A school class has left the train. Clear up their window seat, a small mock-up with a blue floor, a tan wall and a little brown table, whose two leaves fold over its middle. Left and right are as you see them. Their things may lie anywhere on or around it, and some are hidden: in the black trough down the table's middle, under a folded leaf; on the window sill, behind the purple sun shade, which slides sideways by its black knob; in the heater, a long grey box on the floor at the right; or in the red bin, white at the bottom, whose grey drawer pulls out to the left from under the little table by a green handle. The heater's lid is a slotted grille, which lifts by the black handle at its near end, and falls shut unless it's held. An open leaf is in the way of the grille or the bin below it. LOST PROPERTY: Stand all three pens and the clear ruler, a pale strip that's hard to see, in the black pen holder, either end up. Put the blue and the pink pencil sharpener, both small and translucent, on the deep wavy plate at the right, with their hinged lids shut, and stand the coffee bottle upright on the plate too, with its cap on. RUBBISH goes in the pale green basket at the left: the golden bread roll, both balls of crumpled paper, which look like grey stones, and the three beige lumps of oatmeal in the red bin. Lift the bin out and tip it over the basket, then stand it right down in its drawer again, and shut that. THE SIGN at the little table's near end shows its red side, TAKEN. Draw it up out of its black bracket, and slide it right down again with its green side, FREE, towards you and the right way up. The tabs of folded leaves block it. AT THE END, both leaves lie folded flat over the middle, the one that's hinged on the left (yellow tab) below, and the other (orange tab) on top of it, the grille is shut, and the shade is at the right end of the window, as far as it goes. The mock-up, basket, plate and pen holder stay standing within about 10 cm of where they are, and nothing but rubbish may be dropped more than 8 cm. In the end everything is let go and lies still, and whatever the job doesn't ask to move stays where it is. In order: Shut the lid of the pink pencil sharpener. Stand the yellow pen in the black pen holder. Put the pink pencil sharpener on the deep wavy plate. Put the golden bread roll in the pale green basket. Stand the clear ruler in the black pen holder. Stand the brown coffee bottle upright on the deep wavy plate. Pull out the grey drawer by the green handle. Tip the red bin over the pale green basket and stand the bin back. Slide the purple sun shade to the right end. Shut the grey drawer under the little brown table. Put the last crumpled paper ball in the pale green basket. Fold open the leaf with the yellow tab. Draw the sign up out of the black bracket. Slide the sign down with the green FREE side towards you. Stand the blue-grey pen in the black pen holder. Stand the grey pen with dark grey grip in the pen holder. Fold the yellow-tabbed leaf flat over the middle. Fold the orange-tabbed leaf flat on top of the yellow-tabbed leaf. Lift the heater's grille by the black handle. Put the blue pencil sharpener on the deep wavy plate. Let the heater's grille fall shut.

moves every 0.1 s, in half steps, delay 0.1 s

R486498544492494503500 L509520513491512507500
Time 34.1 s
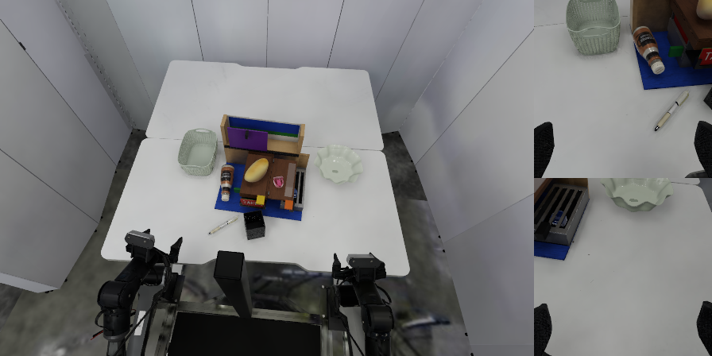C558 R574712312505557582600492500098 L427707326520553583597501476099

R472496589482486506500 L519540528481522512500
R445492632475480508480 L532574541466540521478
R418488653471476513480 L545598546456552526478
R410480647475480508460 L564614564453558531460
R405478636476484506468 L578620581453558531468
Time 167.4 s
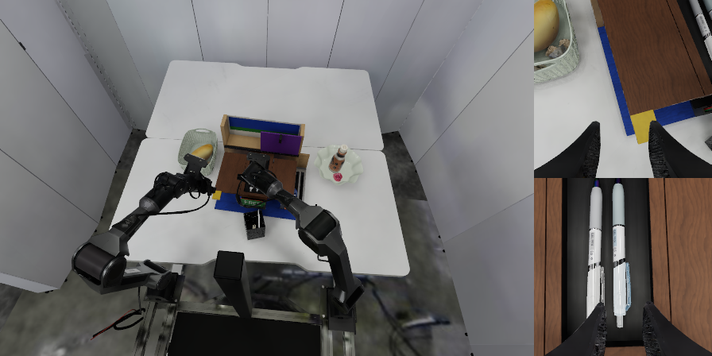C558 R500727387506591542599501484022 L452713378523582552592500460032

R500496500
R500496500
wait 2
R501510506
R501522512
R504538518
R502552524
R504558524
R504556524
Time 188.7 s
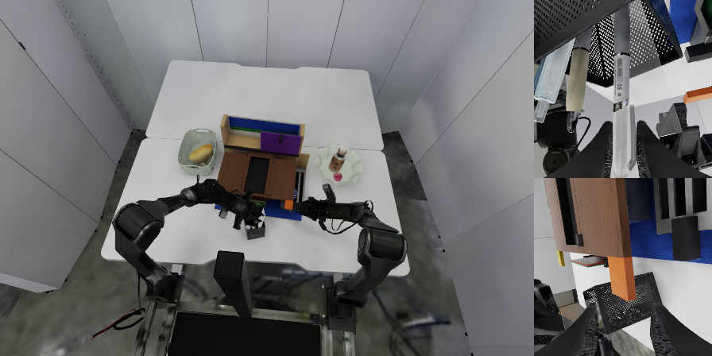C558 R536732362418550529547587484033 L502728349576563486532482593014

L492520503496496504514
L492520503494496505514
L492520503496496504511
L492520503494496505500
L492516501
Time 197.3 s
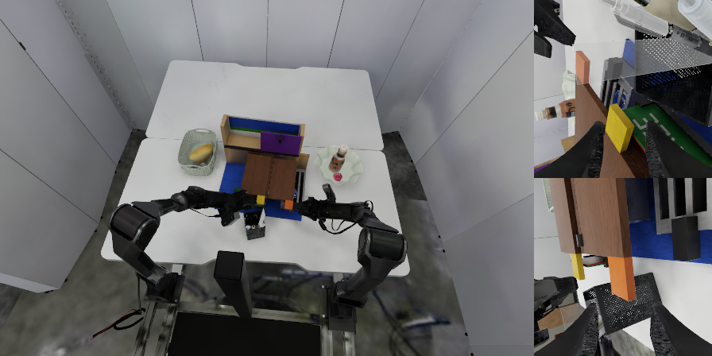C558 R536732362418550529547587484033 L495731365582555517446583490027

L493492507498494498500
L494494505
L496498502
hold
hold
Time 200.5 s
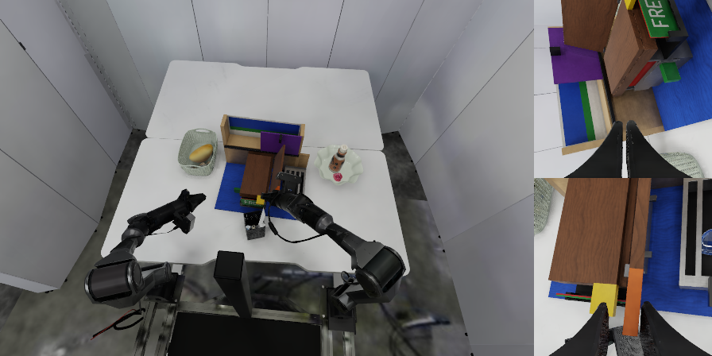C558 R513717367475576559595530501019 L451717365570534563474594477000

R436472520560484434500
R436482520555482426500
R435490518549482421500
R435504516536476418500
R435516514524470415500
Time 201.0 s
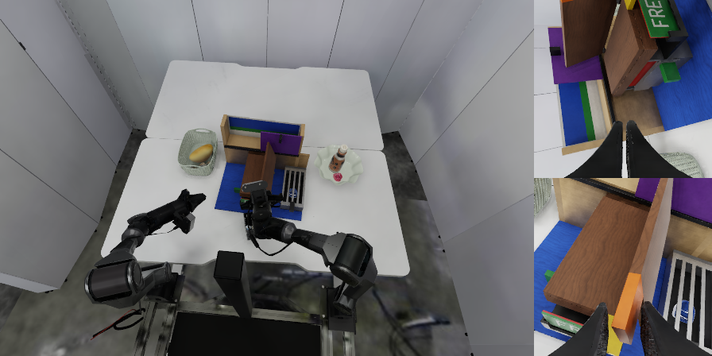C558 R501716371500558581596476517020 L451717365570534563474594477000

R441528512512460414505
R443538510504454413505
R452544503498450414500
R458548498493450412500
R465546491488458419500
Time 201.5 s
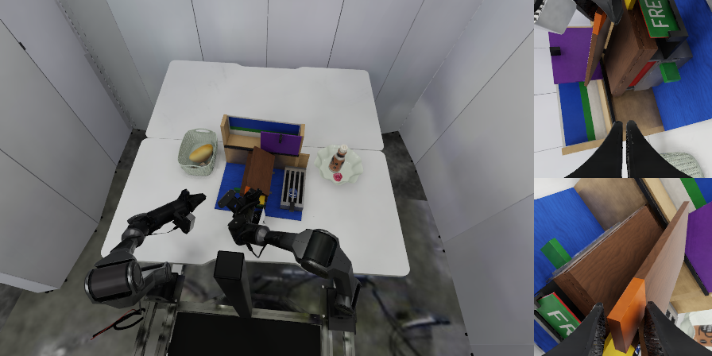C558 R490724373508552585556427539024 L451717365570534563474594477000

R473544489485464425500
R481532488485476445500
R489524489486486463500
R492506483492494483500
R492492475497498494500
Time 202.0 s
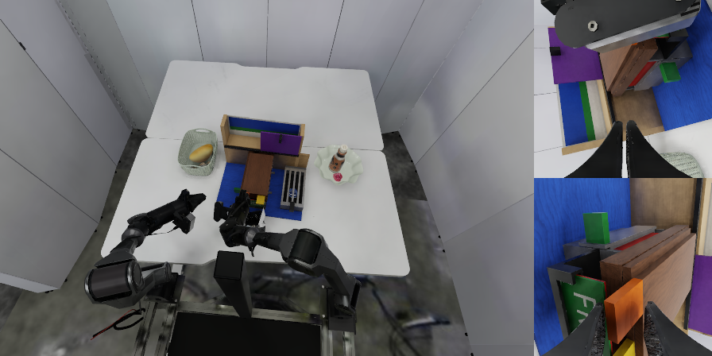C558 R487732372514555582511416554024 L451717365570534563474594477000

R490478461
R487468451
R490468457
R493470467
R496478480
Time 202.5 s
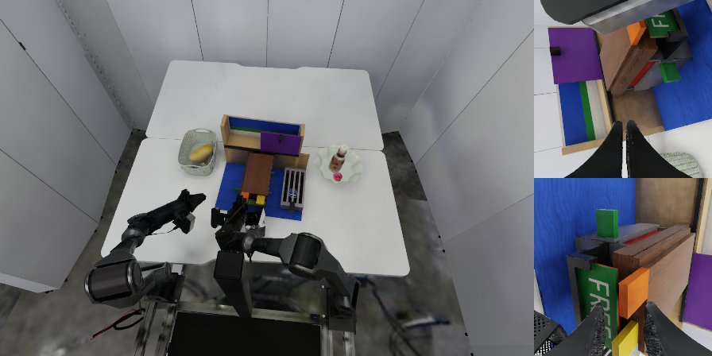C558 R485730366515555582508416554024 L451717365570534563474594477000

R497484488
R497488492
R495488494
R495488494
R495488494
R495490494
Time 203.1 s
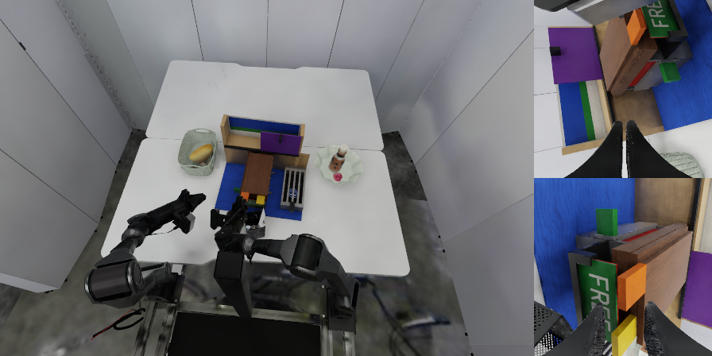C558 R485728364515555582508416554024 L451717365570534563474594477000

R498494496
hold
hold
hold
hold
R519488506493506515500
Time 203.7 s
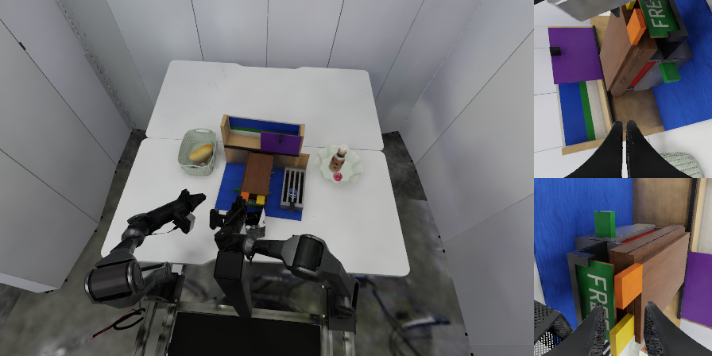C558 R485727364514555582510416554024 L451717365570534563474594477000

R537474512487514527500
R571462525479524548500
R598458539474534561500
R621470543472542563509 L534494503491496487500
R633484543472546561509 L569490505481490474500
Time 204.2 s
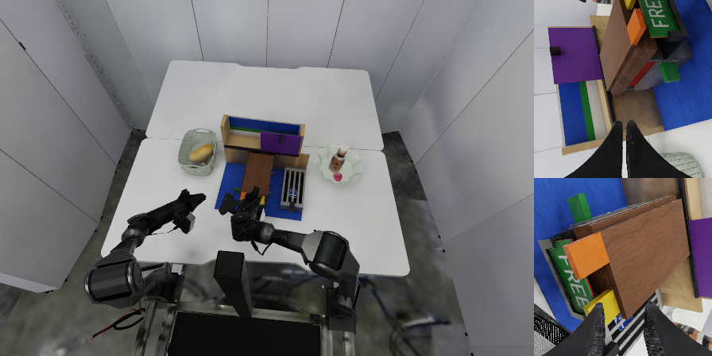C558 R497719368511567574540429558026 L452717365570534562475594477000

R642508536473548555511 L615480509462480458500
R646524530475546551507 L638474515449472447500
R596524517483530534500 L600480514458474460500
R596530513487528529506 L600476514456472460500
R557522509492516519506 L569480509469480475500
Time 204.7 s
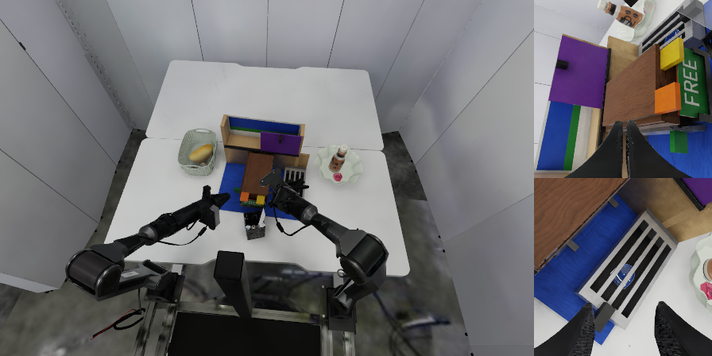C558 R526719374509581558579459545040 L475714365573531562502588453000

R588528512490526523500 L599474504461480468500
R561520510494516517500 L573478505469484475500
R589528509492526523500 L600480498463482469500
R561522508495518515500 L574486497472484479500
R591530509492528521500 L606484494463480471500
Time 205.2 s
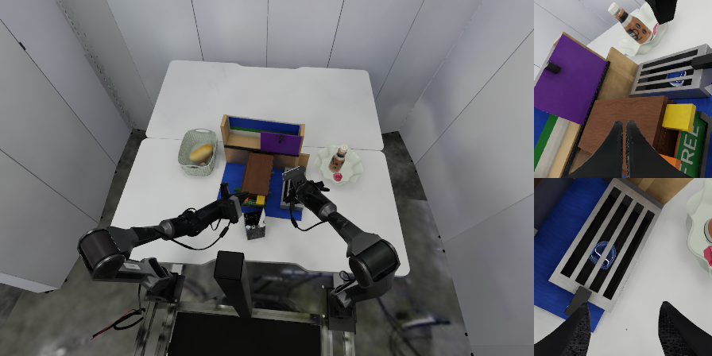C558 R542723375507585551591473531044 L492712366570533563524573436000

R618536511492536525500 L626496490461472470500
R646544512491546531500 L653506483459466466500
R642542510493546531500 L649526480469460473500
R630538510497544528500 L641540480476456476500
R593532507498532520500 L622564478484452481500
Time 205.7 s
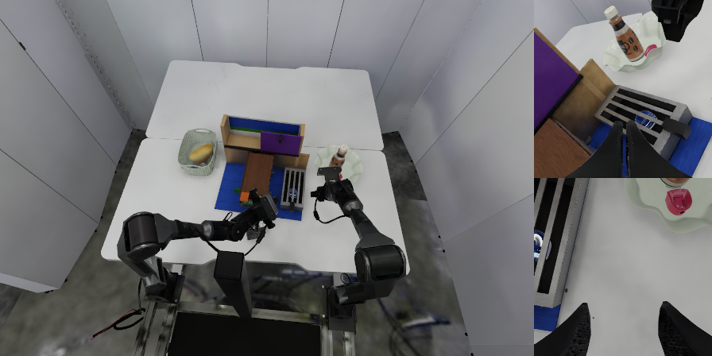C558 R568729376506590544600492502044 L519717363562537569549550428000

R565530506499520512500 L611580479488452481500
R533522505499508506500 L577606484492450479500
R515518505 L553622489491450473500
R507514505 L520626500491454467500
R505512506 L501620508493458465500
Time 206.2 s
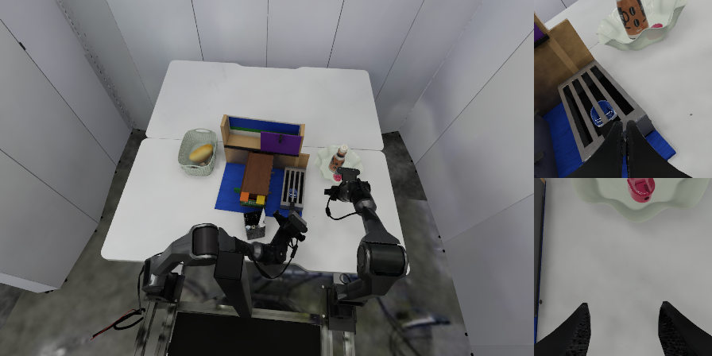C558 R578732376504591542599500489044 L536741360540537584575539447000

R505512506 L495584511495470468500
R505512506 L497552508497478474500
R504510504 L504514502498488482500
R502506502 L510492501499494486500
R500504500 L512484499499498490500
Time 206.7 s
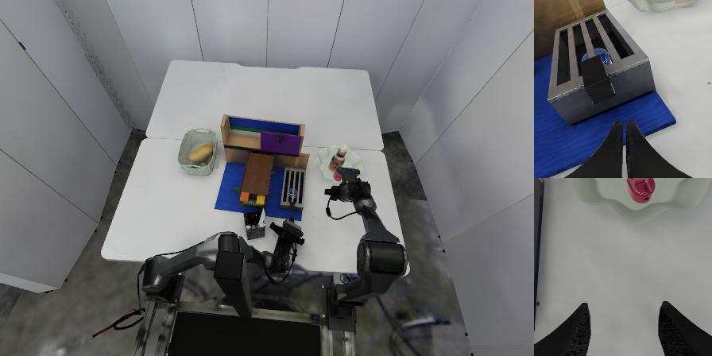C558 R578733377504591542599500490044 L534759362528536589588528461000

L512484497501500492500
L510484497501500492500
L510484497501500492500
L510486497
L510488497
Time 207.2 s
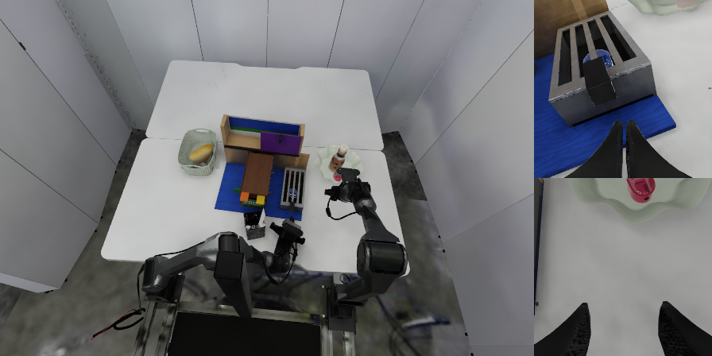C558 R578733377504591542599500490044 L534758362528535589589525462000

L508490495
L506492497
L502494498
L502496500
hold
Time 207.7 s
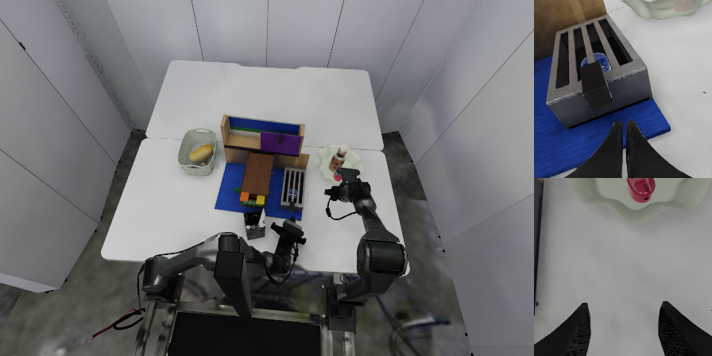C558 R578733377504591542599500490044 L535758362529534589589524462000

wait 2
L499502508
L500506516
L497512532
L496518547
L494524547
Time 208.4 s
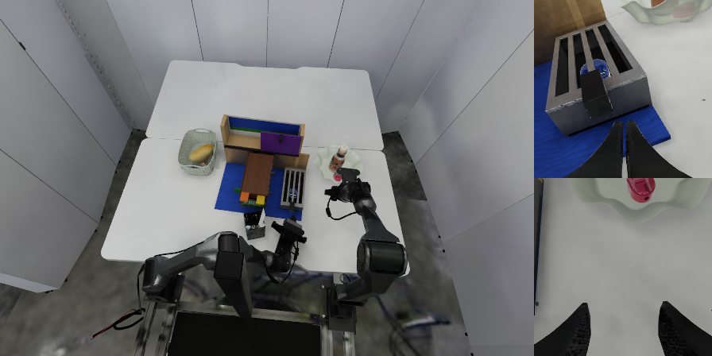C558 R578733377504591542599500490044 L535756364530533590589523461000

L494530545
L493528535
L491526533
L486510525496496504500
L484494522498496504500
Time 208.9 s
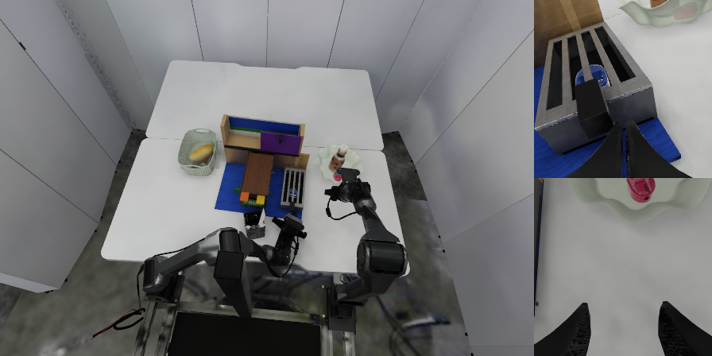C558 R578733377504591542599500490044 L537758368532533589588523459000

L485470528498496504500
L483448532498494504500
L483428548498494504500
L482418560498494504500
L479416574500500504500
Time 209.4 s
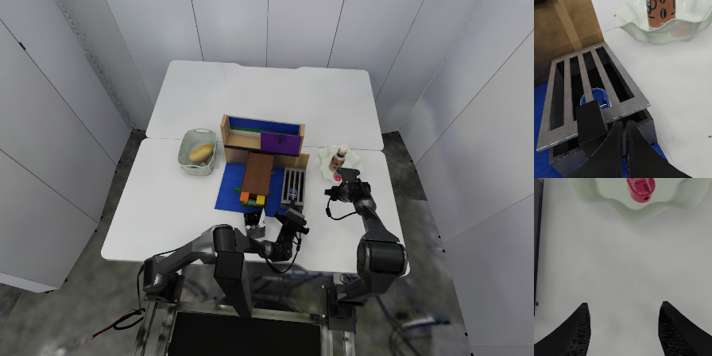C558 R578733377504591542599500490044 L539749370535534588587523457000

L474414585502504504500
L468428583504518504500
L460442580509528505500
L453466575513530505500
L462480560510532501500
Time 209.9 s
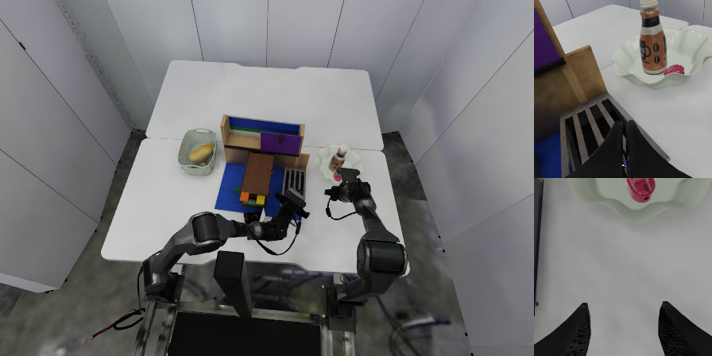C558 R578733377504591542599500490044 L538730381547530583581523445000

L489486527508538499500
L499488512506540499500
L495490513506536497500
L492492517504532498500
L492494517506532495500
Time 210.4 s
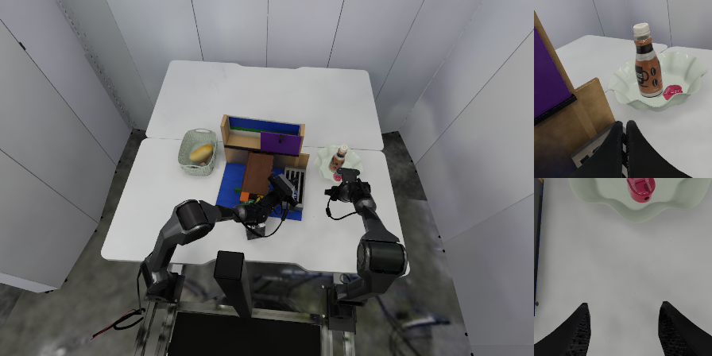C558 R578733377504591542599500490044 L535724389567522571566525429000

L490494519506530495500
L490494519505532493500
L490490521507532491500
L490486525507534489500
L493486527505534489500
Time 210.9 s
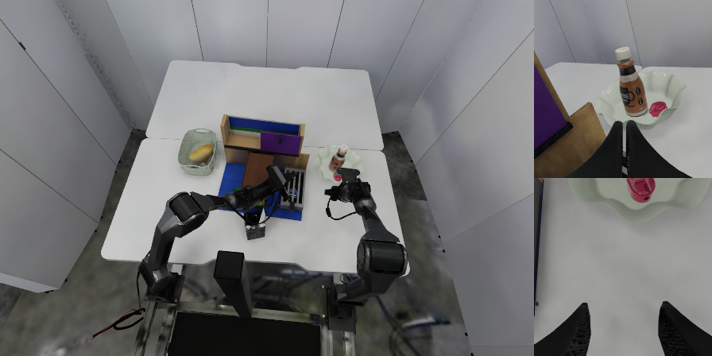C558 R578733377504591542599500490044 L535720392583514554550526417000

L495488531503536494500
L495490533502536496500
L497490534502540496500
L498492538500542496500
R472508505502502500500 L500492540500542496500
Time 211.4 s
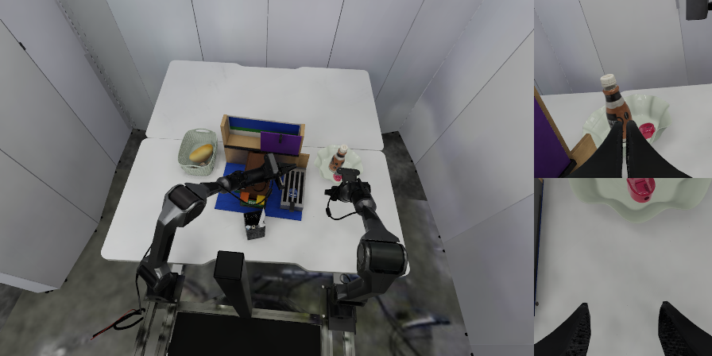C558 R578733377504591542599500490044 L535714398595506531528527408000

R445516511 L500494540499540494500
R399528520504504500500 L499500532498528496500
R372536525504506498500 L496504524496518496500
R358544528506508499500 L496508517496508498500
R356546532510510499500 L495508513
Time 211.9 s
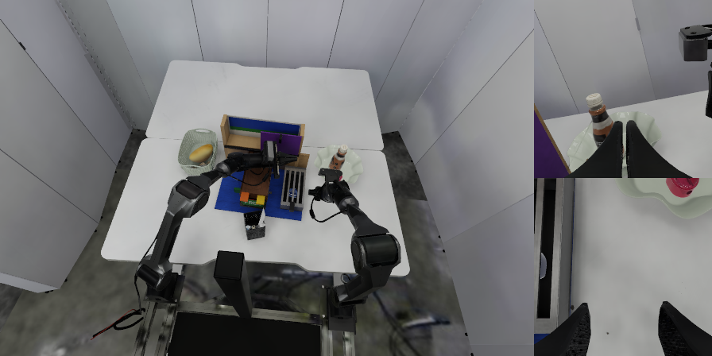C558 R561739379505591542599500488044 L536711404600502508507528404000

R371542541512510501500 L495510513
R386540545512510501500 L493510513
R421528538510508501500 L493512513
R449520529508506501500 L493512513
R474506519506504499500 L495510513
